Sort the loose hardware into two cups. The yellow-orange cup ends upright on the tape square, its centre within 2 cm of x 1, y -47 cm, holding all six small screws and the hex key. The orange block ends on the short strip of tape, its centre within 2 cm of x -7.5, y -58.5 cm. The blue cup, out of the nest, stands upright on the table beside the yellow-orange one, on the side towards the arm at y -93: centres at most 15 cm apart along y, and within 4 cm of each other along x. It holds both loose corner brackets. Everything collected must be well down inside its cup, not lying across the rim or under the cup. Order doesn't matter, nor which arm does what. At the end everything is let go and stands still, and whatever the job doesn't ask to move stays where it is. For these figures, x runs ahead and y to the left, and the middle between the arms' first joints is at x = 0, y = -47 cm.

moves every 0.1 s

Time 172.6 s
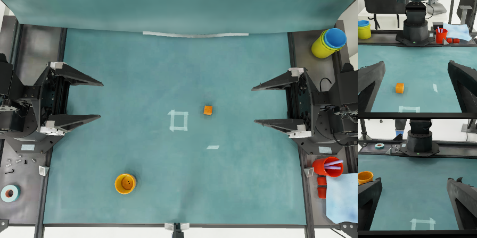C578 R548622284400509501501496600067 L463616287600503497497498400066

R495512504500502489500
R491524508499503478500
R487530511499504471500
R485530512499505469500
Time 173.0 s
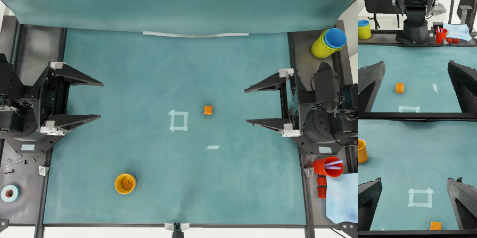C578 R546632286407536504503498600067 L463616287600503497497498400066

R485530513498505469493
R485529513498505469493
R485528513498504469494
R485528513497504469500
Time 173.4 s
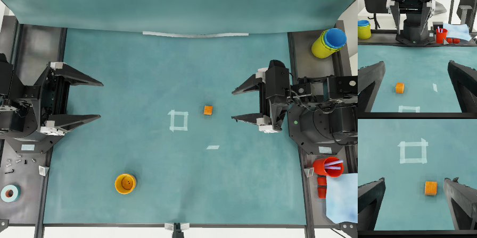C578 R542645290429570506508499600059 L463616287600504497497498400066

R485527512497504470500
R485527512497504470500
R485527512497504470495
R486526513497505470495
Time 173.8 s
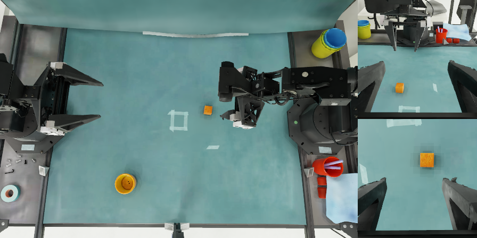C578 R538658294463593504512501599056 L463616287600504497497498400066

R486527513497505470495
R487526512496504470500
R489527510497503477500
R489527509498503484500
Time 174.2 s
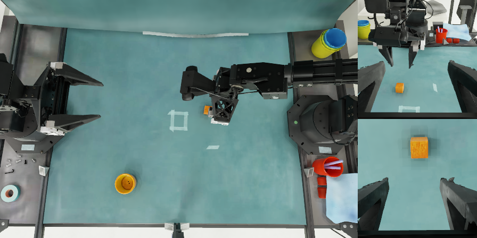C578 R535671297497600500517501599052 L463616287600504497497498400066

R491526506499502493500
R493524504
R494511503
R497501502
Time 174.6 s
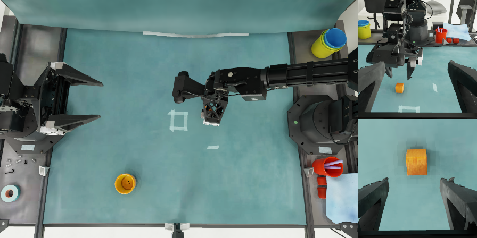C578 R533679298502600499518501598052 L463616287600504497497498400066

R500496502
R500495502
R500494502
R500494501
R499494501
R500494501
R500494501
R500494501
R500494501
R500494501
R499493501
R499493501
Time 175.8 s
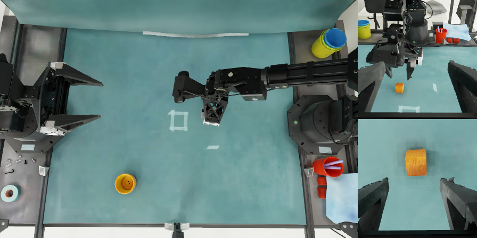C578 R533679298502600499518501598052 L463616287600504497497498400066

R500496501
R500497501
R500497501
R500496501
R499496501
R500496501
R500497501
R500497501
R499496501
R500497501
R500497501
R498507501500497501494
R497519502500495500494
R498526501500495500495
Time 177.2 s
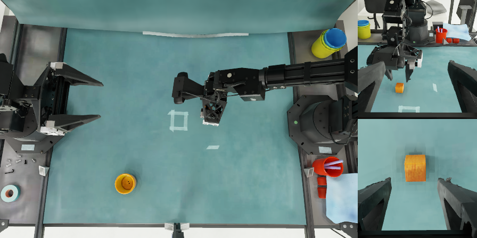C578 R532682299501600499515501599046 L463616287600504497497498400066

R499527501500496499500
R500524501
R500521501
R501513501
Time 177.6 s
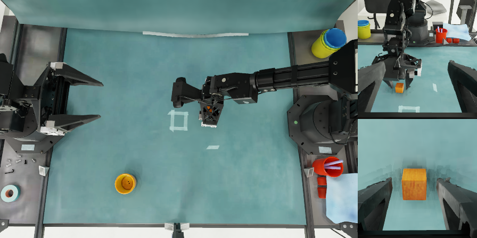C578 R532690299501600499513501599045 L463616287600504497497498400066

R501507500
R501503501500499500460
R501502500500499500460
R501502500500499500470
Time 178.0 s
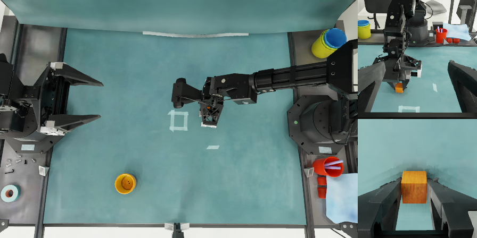C578 R532691299501600499513501599024 L463616287600504497497498400066

R501501500500499500478
R501501500500499500478
R501501500500499500478
R501488497500501500490
R502475496500503499490
R503470473500500500490
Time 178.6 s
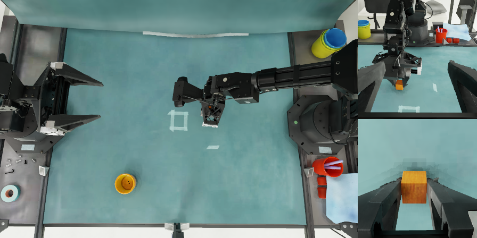C578 R533687298503600499516501599024 L463616287600504497497498400066

R502470451500496502490
R503480431500491502490
R507490426500489501490
R508503438500491500490
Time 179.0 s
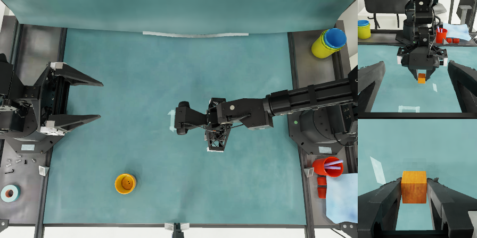C578 R534682277502600499508501600024 L463616287600504497497498400066

R507510452500493500490
R504518472500497501490
R503526485
R503519494
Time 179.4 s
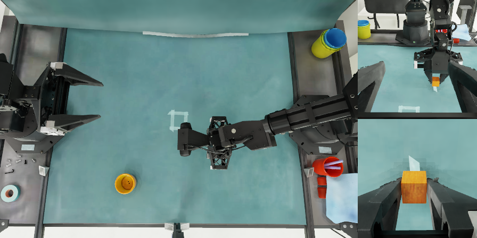C578 R535688267501600499505501600024 L463616287600504497497498400066

R501509497
R501503498
R501502498
R502502497
R502502498
R502502498
R501502498
R501502498
R501502498
R501501497
R502502498
R501500498
R501500498
R501500498
R501500498
R500500498
R501501498
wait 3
R502506498
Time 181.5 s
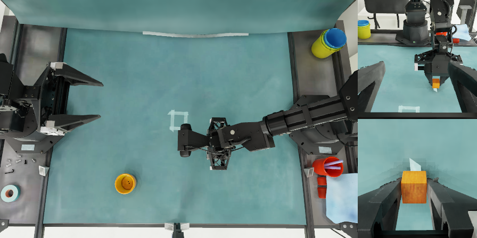C578 R535689267501600499505501600024 L463616287600504497497498400066

R501510498
R501509498
R501505500
R501503500500500500518
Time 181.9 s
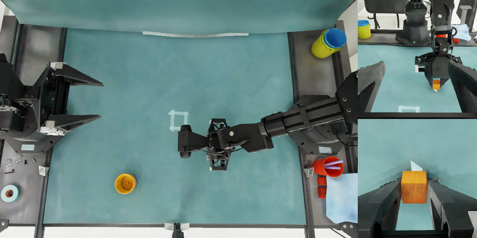C578 R535691267501600499504501600024 L463616287600504497497498400066

R501504500500500500518
R501503500500500500515
hold
R501487500500495499500
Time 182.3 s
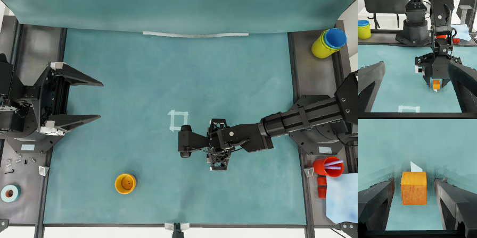C578 R536691267502600499504501600040 L463616287600504497497498400066

R501474500500490499500
R502454509500485501500
R503440518499483503500
R511448538499488503500
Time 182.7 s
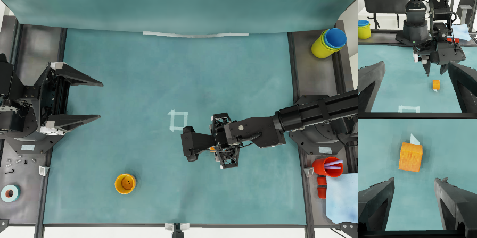C578 R539678270503600500485501599040 L463616287600504497497498400066

R518461556500493503500
R526475566500497501500
R530482567500498501500
R532485567500500500495
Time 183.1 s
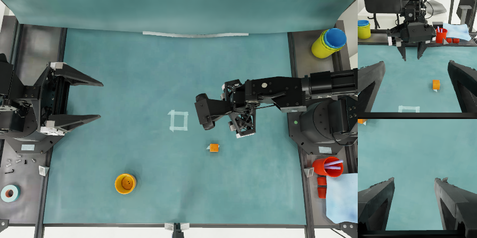C578 R546670288502600499479501598040 L463616287600504497497498400066

R533485565500501500495
R538486563500502500495
R541487561500503500500
R547489556500504500500
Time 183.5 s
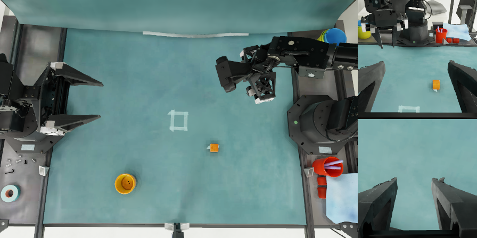C578 R561664313501600499480501598034 L463616287600504497497498400066

R551490552499505500500
R556492547499506500500
R560493543499507500500
R563494537499507500495
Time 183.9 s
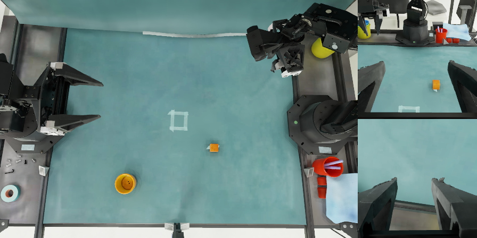C578 R581661329500600499485501599033 L463616287600504497497498400066

R565496532499508500495
R567497527499509500500
R569498524499510500500
R570499522499510500500
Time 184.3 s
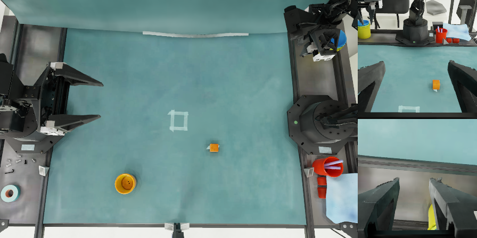C578 R605659339500600500494500600030 L463616287600504497497498400066

R570498521499510500500
R569499521499508500495
R568498523499506500495
R556506520499505500500
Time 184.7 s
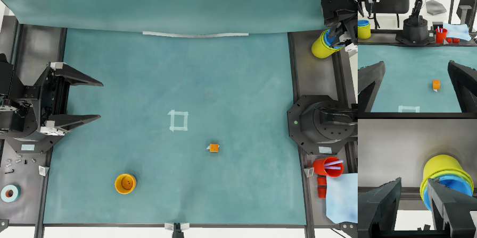C578 R626659344500600499502501600026 L463616287600504497497498400066

R544514517500503500500
R525522511
R514526508
R506519503
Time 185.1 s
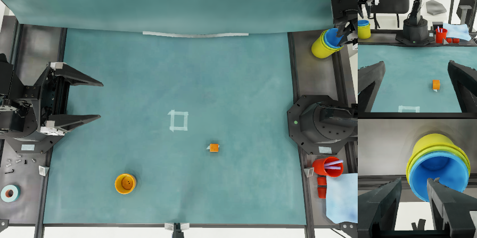C578 R638666349500600500504500600025 L463616287600504497497498400066

R503511500
R502505498
R502503498
R501502499
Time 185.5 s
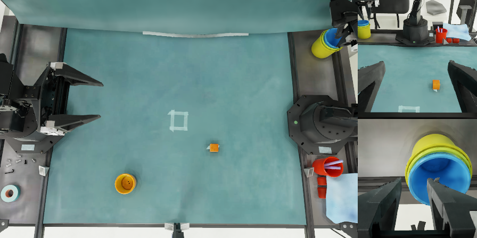C578 R638668349500600500504500600025 L463616287600504497497498400066

hold
hold
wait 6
R505506498500499500495
R510512496500500500495
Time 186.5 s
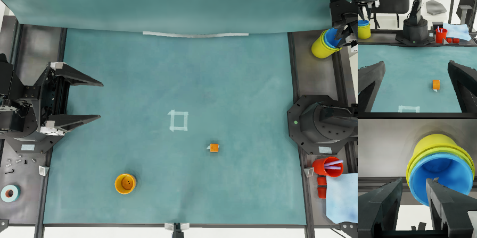C578 R638668348500600499504501600023 L463616287600504497497498400066

R510517496
R506518497
R502511499
R500505500
